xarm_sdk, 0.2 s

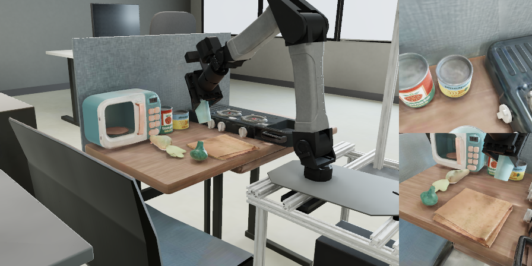R 470 -78 96, 77 -26 -58, -28 -96 6, 46. Camera -388 761 379, 69 -67 -29, -70 -72 0
arm.set_servo_cartesian([470.1, -77.7, 96.1, 174.1, -54.2, -11.3])
arm.set_gripper_position(530)

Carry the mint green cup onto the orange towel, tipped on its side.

arm.set_servo_cartesian([429.1, -62.3, 80.4, 175.6, -37.6, -9.9])
arm.set_gripper_position(9)
